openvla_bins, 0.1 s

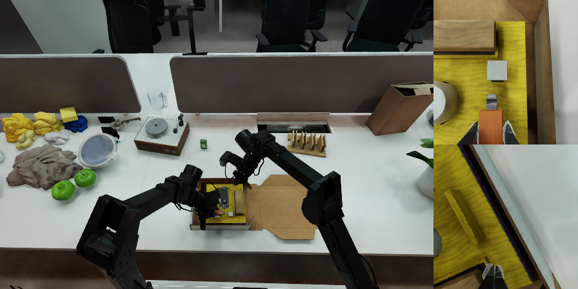R 78 148 875, -32 69 65, 48 -48 73, 0. L -1 243 806, 59 52 61, 0 76 -65, 17. Camera 819, -2 -66 -75

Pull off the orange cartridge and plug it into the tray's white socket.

128 128 128 128 128 128 0 128 128 128 128 128 128 0
